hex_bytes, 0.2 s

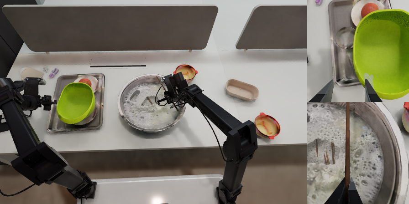R 91 772 523, -24 83 51, 90 0 43, 6. L -459 688 431, 2 82 57, 100 0 -3, 43. Camera 915, 1 84 54, 100 -2 0

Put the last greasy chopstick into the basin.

7A46E68A482E7F27BDFFD800800800800800800805
